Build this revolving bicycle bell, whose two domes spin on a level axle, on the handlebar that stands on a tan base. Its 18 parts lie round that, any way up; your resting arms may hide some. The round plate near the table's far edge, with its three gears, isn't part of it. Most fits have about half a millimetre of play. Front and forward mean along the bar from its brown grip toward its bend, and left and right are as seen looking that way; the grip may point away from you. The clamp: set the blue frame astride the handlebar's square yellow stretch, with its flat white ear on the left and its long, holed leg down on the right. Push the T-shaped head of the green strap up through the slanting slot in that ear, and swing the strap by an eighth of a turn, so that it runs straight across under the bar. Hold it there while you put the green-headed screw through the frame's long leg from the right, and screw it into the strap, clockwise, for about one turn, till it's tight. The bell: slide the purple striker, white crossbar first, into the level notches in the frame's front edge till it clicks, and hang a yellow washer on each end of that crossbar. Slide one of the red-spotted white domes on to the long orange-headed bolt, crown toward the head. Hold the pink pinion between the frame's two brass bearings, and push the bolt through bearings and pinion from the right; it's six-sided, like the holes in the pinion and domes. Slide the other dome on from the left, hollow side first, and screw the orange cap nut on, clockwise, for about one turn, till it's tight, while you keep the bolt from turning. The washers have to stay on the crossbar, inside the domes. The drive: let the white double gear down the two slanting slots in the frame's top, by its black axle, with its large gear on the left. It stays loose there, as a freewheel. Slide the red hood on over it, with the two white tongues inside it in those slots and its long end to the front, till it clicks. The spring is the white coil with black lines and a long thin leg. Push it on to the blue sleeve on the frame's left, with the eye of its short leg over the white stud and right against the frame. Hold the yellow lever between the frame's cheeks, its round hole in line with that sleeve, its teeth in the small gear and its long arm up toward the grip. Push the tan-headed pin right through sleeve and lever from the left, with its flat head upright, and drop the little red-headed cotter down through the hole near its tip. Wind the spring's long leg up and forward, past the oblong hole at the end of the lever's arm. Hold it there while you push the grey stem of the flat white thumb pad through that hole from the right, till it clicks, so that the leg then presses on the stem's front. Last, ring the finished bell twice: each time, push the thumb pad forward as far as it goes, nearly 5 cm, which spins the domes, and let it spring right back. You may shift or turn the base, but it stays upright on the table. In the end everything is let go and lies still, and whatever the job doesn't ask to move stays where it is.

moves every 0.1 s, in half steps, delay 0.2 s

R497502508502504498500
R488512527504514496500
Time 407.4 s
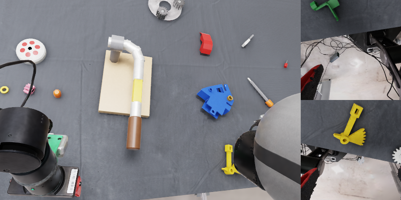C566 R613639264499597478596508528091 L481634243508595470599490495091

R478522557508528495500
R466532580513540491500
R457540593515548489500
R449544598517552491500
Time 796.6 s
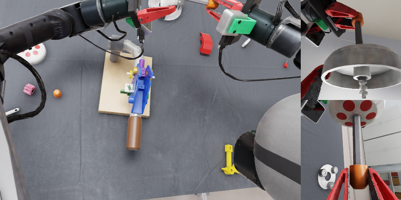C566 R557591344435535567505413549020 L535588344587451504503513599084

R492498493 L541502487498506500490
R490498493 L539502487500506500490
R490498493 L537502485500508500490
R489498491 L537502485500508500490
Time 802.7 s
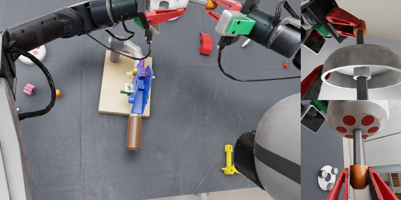C566 R556591344434534567504413549020 L540588343587451500506512599084

L498496500502500500506
L500494496
L494494498
L486494499
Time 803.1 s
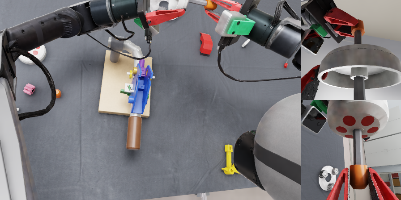C566 R556591344434535566504413549020 L540588344588452501505512599090

L482494499
L480494499
L480494499
L476496500
L476496500
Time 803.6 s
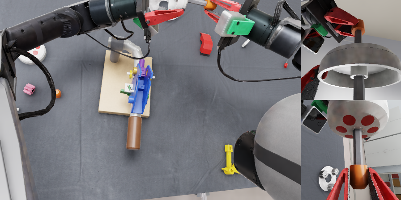C566 R555591343433535566504413549020 L540588343587451500506511599090

L476494500
L478494500
L478494498
L480494499
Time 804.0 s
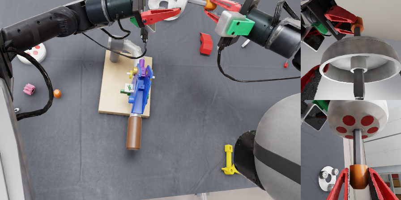C566 R555591343433534566504413549020 L537588344587452501506511599090

L482494497
L484496497
L484496495
L484496495
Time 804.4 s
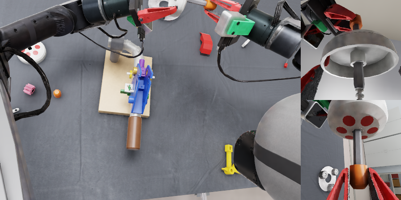C566 R555591343433534566504413549020 L536588344588452501505511599090

L484494495
L488494493
L493492489
L493494487
